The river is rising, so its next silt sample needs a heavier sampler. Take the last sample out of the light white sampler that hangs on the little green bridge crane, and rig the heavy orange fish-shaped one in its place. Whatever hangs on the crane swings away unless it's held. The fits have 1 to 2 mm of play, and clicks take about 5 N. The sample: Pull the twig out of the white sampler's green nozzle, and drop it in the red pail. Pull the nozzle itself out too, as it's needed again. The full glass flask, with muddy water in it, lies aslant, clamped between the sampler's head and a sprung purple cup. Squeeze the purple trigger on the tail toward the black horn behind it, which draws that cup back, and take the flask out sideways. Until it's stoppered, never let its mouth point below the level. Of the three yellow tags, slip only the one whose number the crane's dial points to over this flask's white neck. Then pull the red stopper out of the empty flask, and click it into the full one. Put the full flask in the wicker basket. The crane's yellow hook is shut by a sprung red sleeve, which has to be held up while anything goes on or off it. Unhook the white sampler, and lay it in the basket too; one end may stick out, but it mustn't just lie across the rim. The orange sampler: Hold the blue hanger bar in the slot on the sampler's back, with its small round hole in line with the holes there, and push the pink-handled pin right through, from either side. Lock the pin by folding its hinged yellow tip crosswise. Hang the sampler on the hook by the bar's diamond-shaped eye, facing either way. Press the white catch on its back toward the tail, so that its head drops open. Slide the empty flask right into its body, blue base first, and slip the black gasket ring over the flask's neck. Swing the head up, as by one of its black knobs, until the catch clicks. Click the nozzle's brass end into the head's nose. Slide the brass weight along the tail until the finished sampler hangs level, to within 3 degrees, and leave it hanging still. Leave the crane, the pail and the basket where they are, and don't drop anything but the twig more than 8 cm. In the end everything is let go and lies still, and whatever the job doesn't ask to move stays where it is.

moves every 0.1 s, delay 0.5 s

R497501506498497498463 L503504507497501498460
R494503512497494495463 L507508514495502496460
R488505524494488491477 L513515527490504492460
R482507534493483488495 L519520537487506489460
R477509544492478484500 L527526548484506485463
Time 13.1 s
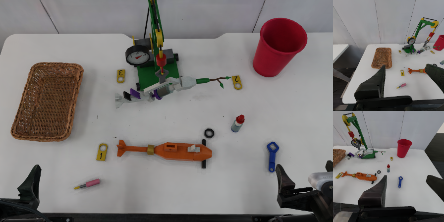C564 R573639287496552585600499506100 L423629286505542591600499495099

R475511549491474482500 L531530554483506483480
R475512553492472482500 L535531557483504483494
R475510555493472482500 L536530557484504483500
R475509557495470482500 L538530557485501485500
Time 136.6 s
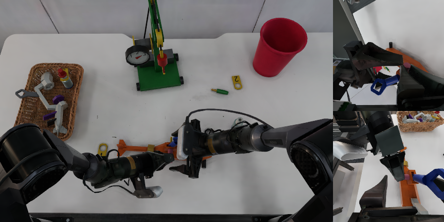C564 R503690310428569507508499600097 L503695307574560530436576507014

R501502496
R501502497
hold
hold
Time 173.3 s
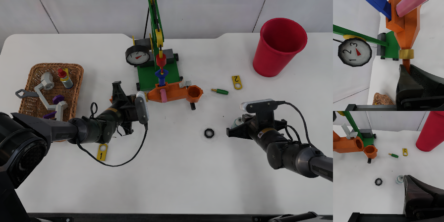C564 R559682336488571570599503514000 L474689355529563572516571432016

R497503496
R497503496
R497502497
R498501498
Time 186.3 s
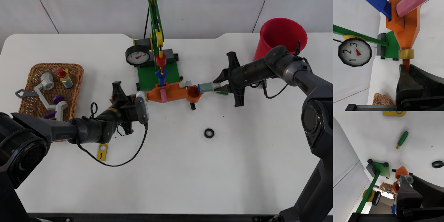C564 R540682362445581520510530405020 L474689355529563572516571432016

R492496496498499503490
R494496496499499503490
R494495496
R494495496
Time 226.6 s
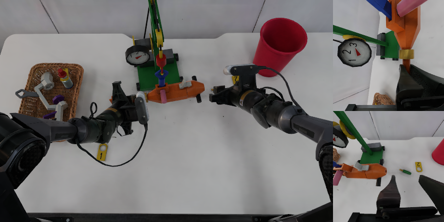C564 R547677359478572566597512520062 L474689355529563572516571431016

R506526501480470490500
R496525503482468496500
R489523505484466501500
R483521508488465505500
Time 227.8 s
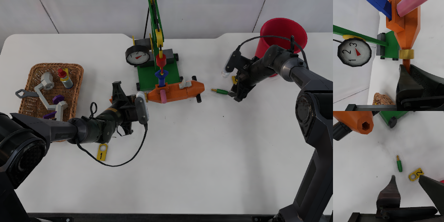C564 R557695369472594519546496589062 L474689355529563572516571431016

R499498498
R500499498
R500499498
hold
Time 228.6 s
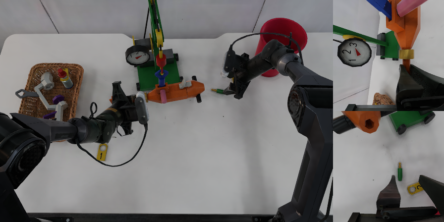C564 R552699373460591511526499597062 L474689355529563572516571431016

R498509499500501500474
R496518499500502500474
R494523499500502500487
R494526500
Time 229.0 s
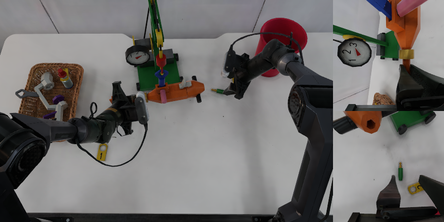C564 R552699373459591511525500597062 L474689355529563572516571431016

R494523501
R493521502
R494514501
R495508501
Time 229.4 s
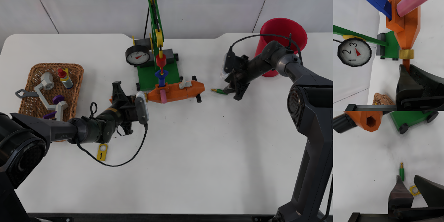C564 R552701372458590510526502597037 L474689355529563572516571431016

R497503501
R497501500
R497501500
R497501500
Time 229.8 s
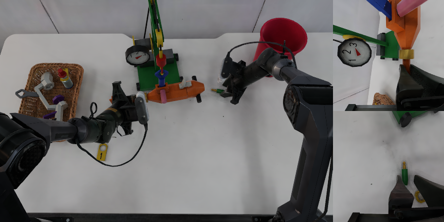C564 R551708373459590510528502596037 L474689355529563572516571431016

R498501500
hold
hold
hold
hold
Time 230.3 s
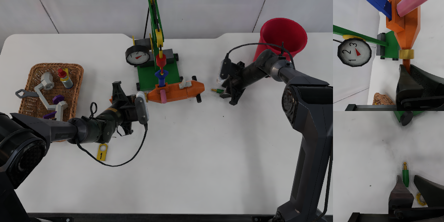C564 R550709373459590510528502596037 L474689355529563572516571431016

hold
R500501500500501500464
R500502500501501500464
R500502500501501500479
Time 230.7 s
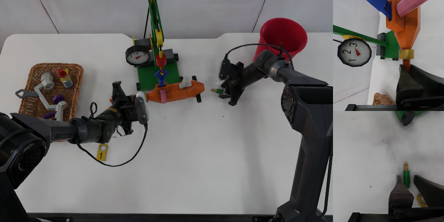C564 R550710373459591511527501596037 L474689355529563572516571431016

R500501500500500500487
R500492500500499500487
R500482499500499500487
R499469497503495498490
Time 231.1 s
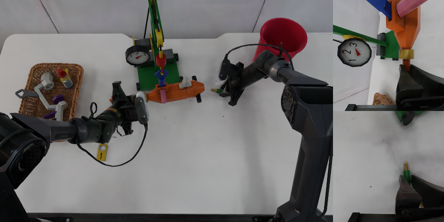C564 R550710372459591511528501596018 L474689355529563572516571431016

R497458492504490497490
R494452484506482495490
R492450479508476493490
R492455477509475492490
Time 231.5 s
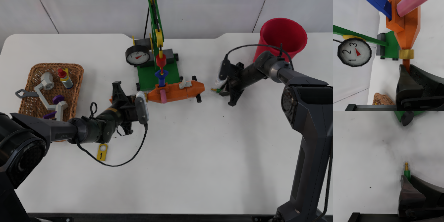C564 R550709373459590512528500596014 L474689355529563572516571431016

R493459478508476492490
R493470483506482494490
R493479486504486496490
R490489490501491497490
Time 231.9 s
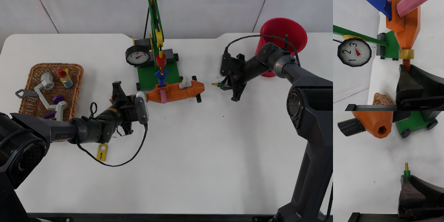C564 R548696371460591514517493598014 L474689355529563572516571431016

R488495491500495498490
R492497494499497498490
R497498496
R502498498
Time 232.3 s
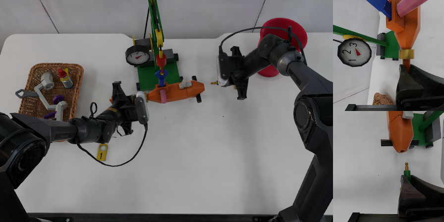C564 R545683366463592514493482598014 L474689355529563572516571431016

R503497499
R502497499
R502498499
R502498499
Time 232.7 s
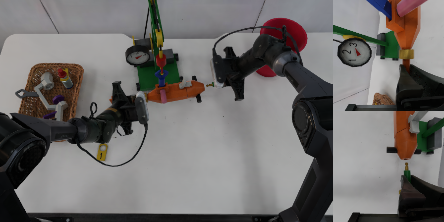C564 R542682364463592513486481597014 L474689355529563572516571431016

R501497500
R501498500
hold
hold
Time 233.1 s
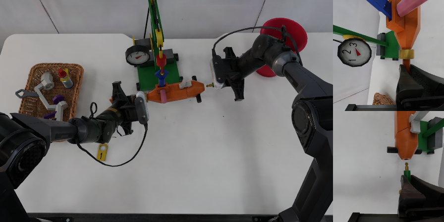C564 R542682364464592513485481597014 L474689355529563572516571431016

hold
hold
R499498499501502499490
R497497498501503498490
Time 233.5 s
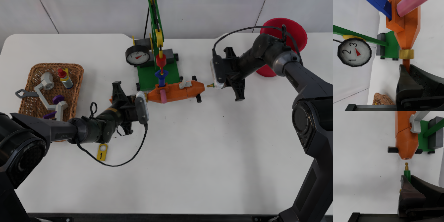C564 R542681363465593512485482597014 L474689355529563572516571431016

R495499498501502498490
R494502497
R496504498
R498503499
R499503500
R499502501
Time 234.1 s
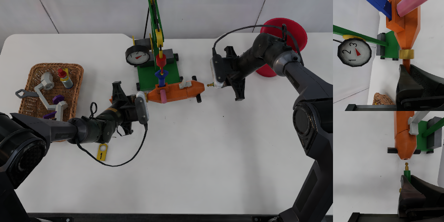C564 R542680363465593513486482597014 L474689355529563572516571431016

R499503501
R499503500
R499503500
R499502500
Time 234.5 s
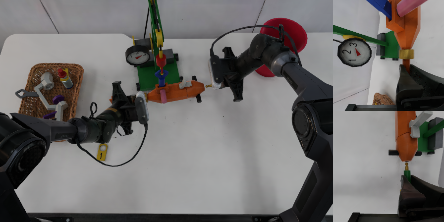C564 R541680362466593512486482597014 L474689355529563572516571431016

hold
hold
hold
R500501501
R499502502500499502490
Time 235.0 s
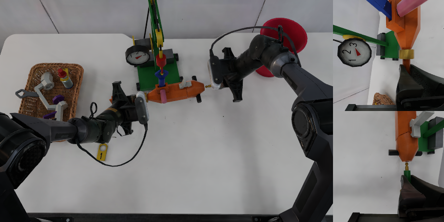C564 R540680362467593513487482597014 L474689355529563572516571431016

R500502502
R500502502
R500502501
R500502501
R500502501
R500502501
hold
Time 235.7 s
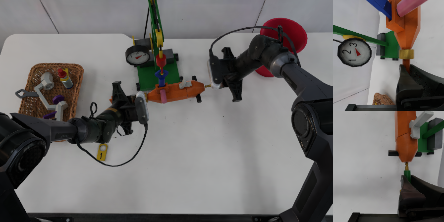C564 R540680363466593513486481597014 L474689355529563572516571431016

hold
hold
hold
hold
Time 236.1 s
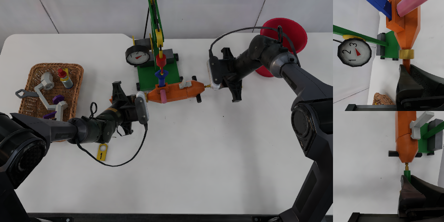C564 R540681362465593513486481597014 L474689355529563572516571431016

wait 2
R506499500
R512499501
R509499501
R503499502
R496500499
R493501498
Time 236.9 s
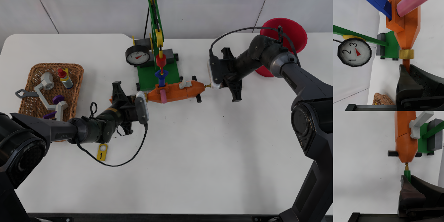C564 R540681363465593513486481597014 L474689355529563572516571431016

R494501498
R495501498
R496501498
R496500498
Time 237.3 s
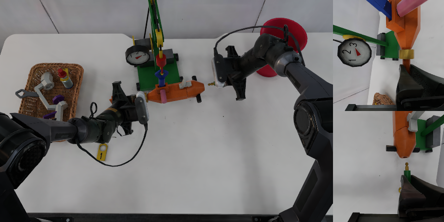C564 R543681364465593515487480597014 L474689355529563572516571431016

R496500498
R496500498
R497500498
R498500499
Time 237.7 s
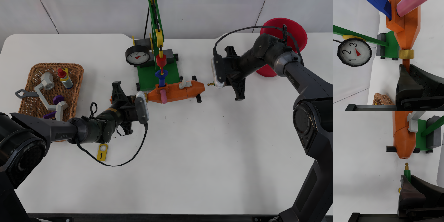C564 R542681364465593514487480597014 L474689355529563572516571431016

hold
hold
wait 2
R500500497
R499500496500499499490
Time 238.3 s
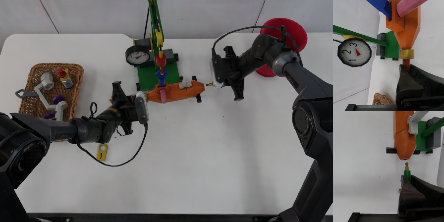C564 R541681364465593514487480597014 L474689355529563572516571431016

R497501496
R496501496
R499500497
R501500498
R502500498
R502500499
R502499499
R502499499
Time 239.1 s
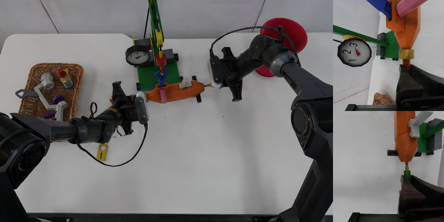C564 R540681363465593513486481597014 L474689355529563572516571431016

R501498499
hold
hold
hold
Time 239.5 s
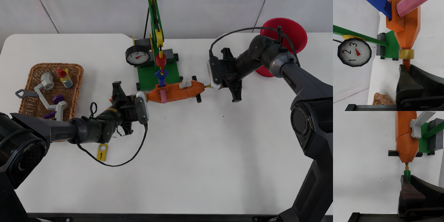C564 R540681363465593513486481597014 L474689355529563572516571431016

hold
hold
R500500502
R500500503
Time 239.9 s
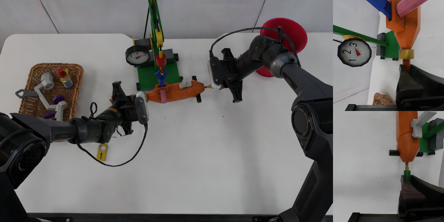C564 R540681362465593512485482597014 L474689355529563572516571431016

R500500503
R500500503
R500500503
R500501503
R500501502
R500502501
R500502500
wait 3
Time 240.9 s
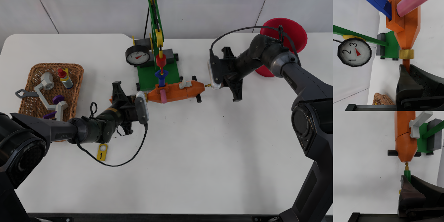C564 R540680363465593514485480597014 L474689355529563572516571431016

hold
R499501499
R497501498
R496501498
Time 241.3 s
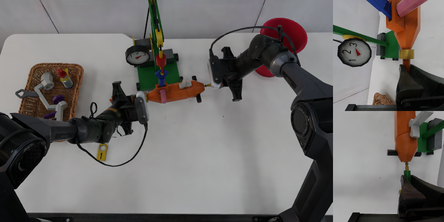C564 R540681363465593513486481597014 L474689355529563572516571431016

R495502497
R494502497
R494502497
R492502497
R490502497500500501490
R491502497
R491502497 L501500500
R490502498
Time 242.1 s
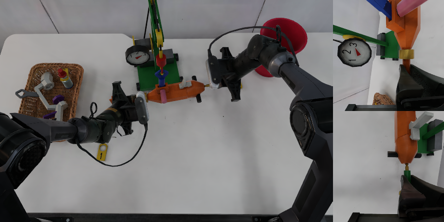C564 R539681363465593513485481597014 L474689355529563572516571431016

R491501498 L501500500
R491501498 L503500501
R489501497 L506499501
R490501497 L506499501
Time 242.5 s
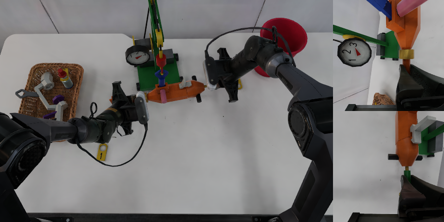C564 R537681363466593513485481597014 L474689355529563572516571431016

R490501496 L505500500
R493501496 L501500499
R498500496 L498500499
R498500496 L498500499
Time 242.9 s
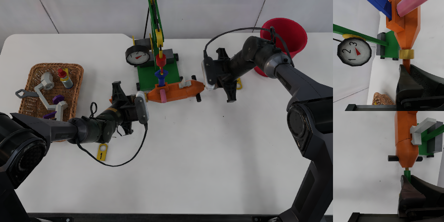C564 R536681363466593514486480597014 L474689355529563572517571431016

R498500497 L498500499
R498500497 L498500499
R498500497 L498500499
R498500497 L498500499
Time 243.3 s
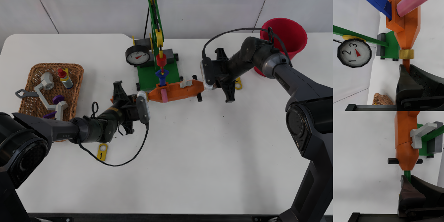C564 R535682363466593514486480597014 L475689355529563572516571431016

R498500497 L498500499
R498500498
R499500498
hold
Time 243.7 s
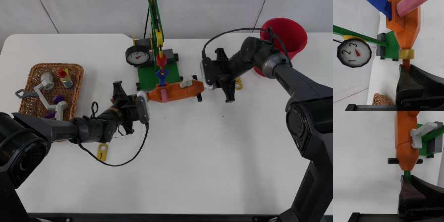C564 R535682363466593514486480597014 L475689355529563572517570431016

hold
R500500499500499500540
R500499500500499500540
R500499500500500500540
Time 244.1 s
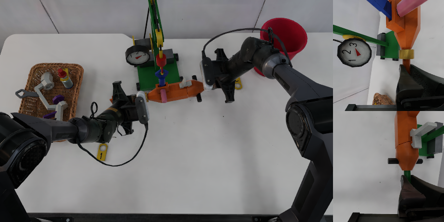C564 R535682363465593514486481597014 L474689355529563572516571431016

R500499501500500500531
R500499501500500500517
R500499501500500500506
hold
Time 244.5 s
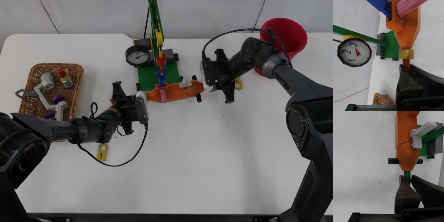C564 R535682362465593513486481597033 L474689355529563572516571431016

hold
hold
R503492499
R506484497
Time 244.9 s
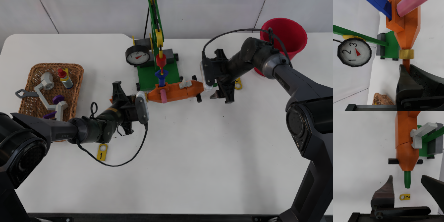C564 R535682362465593513486481597074 L474689355529563572516571431016

R496479495499500502500 L499499500500500502490
R485476494498500504500 L498497500500500504490
R473483494496501506500 L498496500499500506490
R463490493494500507500 L499495499498500506490
R463494494494500507500 L500495499498500506490
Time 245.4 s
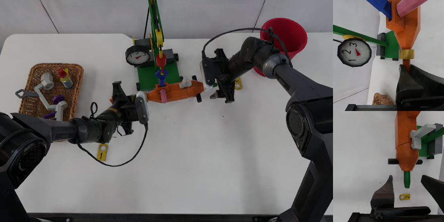C564 R535681362464593513485481597074 L474689355529563572516571431016

R469499494494500506500 L500496498498501505490
R482503496496501503500 L501497498499501503490
R491503498497501501500 L502499499
R496503499 L503500499
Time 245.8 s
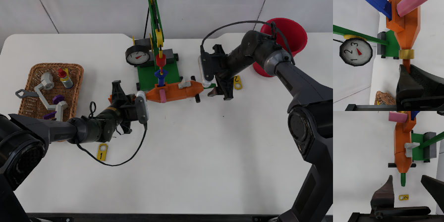C564 R530675361461591511486482597074 L473688355526564572513572431016

R498503500 L503500499
R498503499 L503500499
R499503499 L503500500
R499502499 L502500500
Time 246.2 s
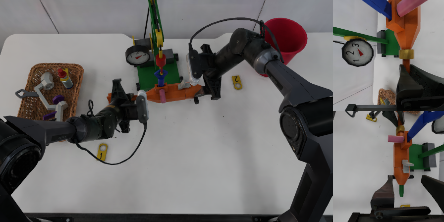C564 R521673359456589507487486598074 L472686355523566571509572431016

hold
hold
hold
hold
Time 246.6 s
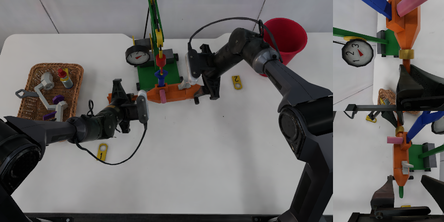C564 R521673360456589506487487598074 L472686355523566571509571431016

L500500500500500500540
L500500500500500500540
L500500500500499500540
L500499501500499500526
L500499501500499500511
L500499502
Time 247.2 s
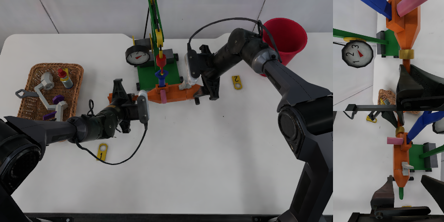C564 R521674359456589506487487598074 L473686355523567571508571430020

hold
hold
hold
L498494494
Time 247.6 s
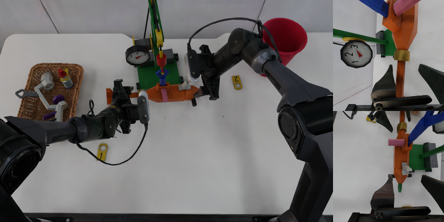C564 R521674359456589506487487598074 L473687354523567571508571430068

L497489487
L503482483500506499500
L509478480501510498500
L514482485501512498500
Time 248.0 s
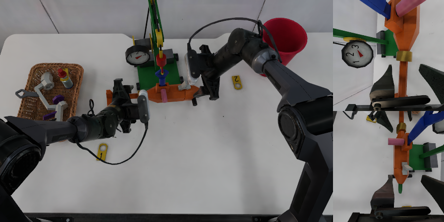C564 R521674359456589506487487598074 L473686355523567571509571430069

L515487489501512498500
L510494493500508499500
L504497496500504499500
L500498498
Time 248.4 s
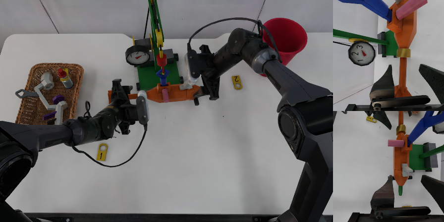C564 R521674359456589506487487598074 L473682352525566570508571430069

L498498499
L498498500
L498498500
L498499500
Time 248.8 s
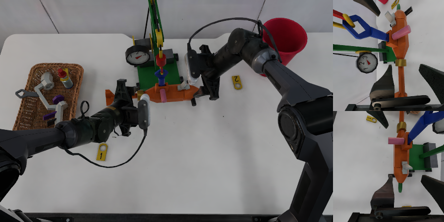C564 R521674359456589506487487598074 L478678349534565567500572430069

L498500499
hold
hold
hold
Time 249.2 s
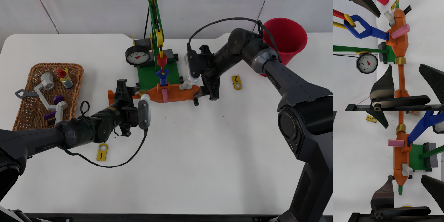C564 R521674359456589506487487598074 L478678348535565567501572430069

hold
hold
hold
hold
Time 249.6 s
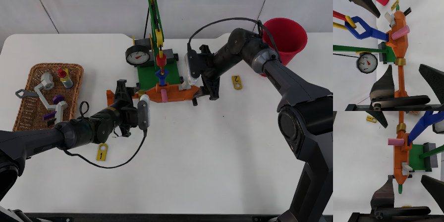C564 R521674359456589506487487598074 L478678348535565567501572430069

hold
hold
hold
hold
